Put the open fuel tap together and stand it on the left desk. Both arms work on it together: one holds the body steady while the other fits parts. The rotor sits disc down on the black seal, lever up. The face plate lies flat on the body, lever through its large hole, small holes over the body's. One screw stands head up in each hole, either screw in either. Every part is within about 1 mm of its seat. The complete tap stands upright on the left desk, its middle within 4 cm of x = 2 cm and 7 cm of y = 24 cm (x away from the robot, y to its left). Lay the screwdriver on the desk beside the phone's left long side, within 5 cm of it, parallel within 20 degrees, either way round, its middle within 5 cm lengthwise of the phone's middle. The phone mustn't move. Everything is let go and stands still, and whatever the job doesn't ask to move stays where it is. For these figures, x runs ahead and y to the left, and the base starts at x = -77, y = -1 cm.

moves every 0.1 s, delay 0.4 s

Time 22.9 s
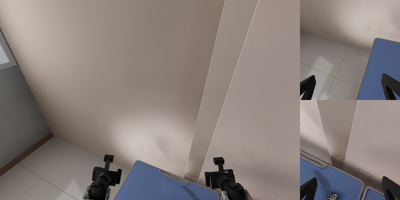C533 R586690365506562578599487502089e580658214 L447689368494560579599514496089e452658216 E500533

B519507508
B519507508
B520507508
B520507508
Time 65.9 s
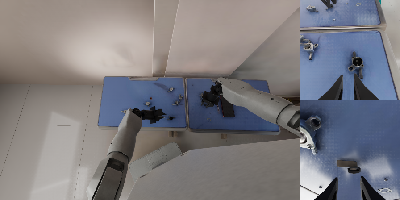C570 R592739327486596477586501450031e639622263 L528736309589545506503508400015e470642223 E474570

L503502500
L503500500
L502498501e496499501
L501498501e495499501
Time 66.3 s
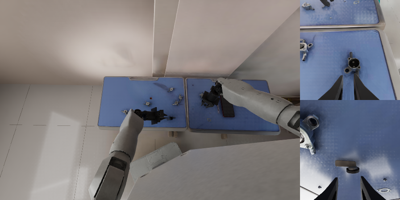C570 R592739327486596476586500450031e639622263 L529738309589546506503508400015e471642224 E474570

L498499502
L496500502
hold
hold
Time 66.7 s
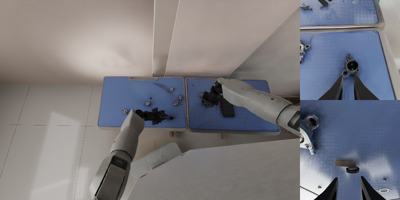C570 R593739327486596476586500450031e639622263 L531738308589545505502508400015e472642224 E474570

hold
hold
hold
hold
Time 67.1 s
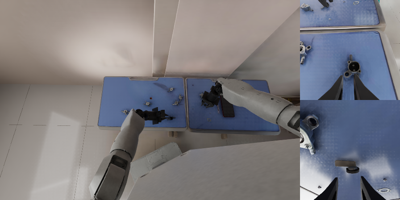C570 R593739327486596476586500450031e639622263 L531738309589545506502508400015e471641225 E474570

hold
R503500500 L501501497500499500500
R506501500 L501503495
R505502501500501500500 L500505492500498500500
R503504502 L502505490
R500502502 L502504491
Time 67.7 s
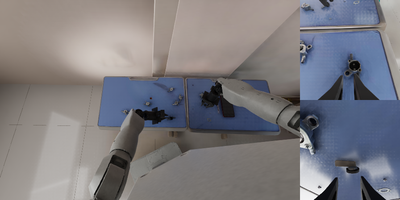C570 R593739327486596476586500450031e639622263 L530738309589545506503508400015e471641225 E474570

R499502503 L502504492
R498502503 L503503494500499500500
R497501504 L502502495
R497502503 L501502495
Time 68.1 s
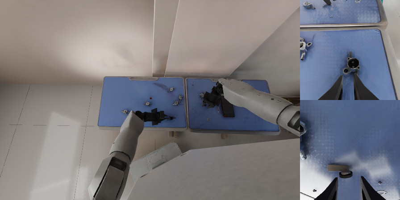C570 R595741327487596476586499449031e639622262 L530739308589545509505509401015e471642223 E474570

R497502503 L501501496
R497501502501500501495 L502500498
R497500502501500501495 L502500498
R498500501500500501490 L502500498
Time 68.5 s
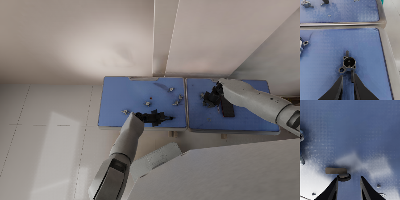C570 R596741327487596476586499449031e638622263 L530741306589545510506509401015e471642222 E474570

R499499501500500500490 L501500498
R499499501500500500490 L501500498
R498499501500500500492
R499499501500500500495
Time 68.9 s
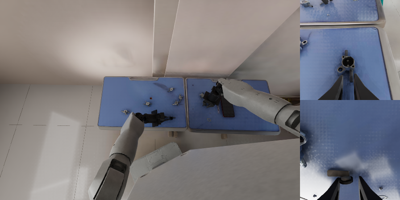C570 R595742328486596476586499449023e638623263 L530741306589545509506509401015e471642221 E474570

R499499500500500500495
R500499500500500500505
hold
hold
